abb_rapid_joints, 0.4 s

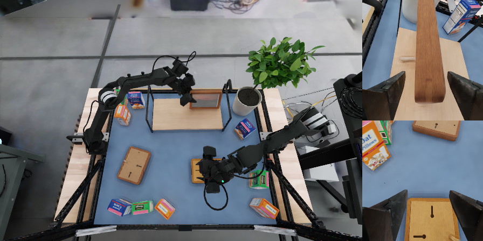R joints 27 94 61 -19 17 20, -145 -64 141, 0 67 -74, 100 1 0, 52. L joints 36 132 107 -28 35 15, 248 -59 122, -19 -74 -64, -95 -1 30, 54. Camera -252 15 920, 41 0 -91, 0 -100 0
T_ROB_R: MoveAbsJ [26.6,94.0,61.4,-19.1,17.4,20.1], vmax, fine, tool0;
T_ROB_R: g_MoveTo 52.3;
T_ROB_L: MoveAbsJ [35.8,132.4,106.7,-28.1,35.4,14.8], vmax, fine, tool0;
T_ROB_L: g_MoveTo 54.4;

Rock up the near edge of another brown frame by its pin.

T_ROB_R: g_MoveTo 53.6;
T_ROB_L: MoveAbsJ [37.1,128.8,101.3,-27.1,36.0,16.1], vmax, fine, tool0;
T_ROB_L: g_MoveTo 55.5;
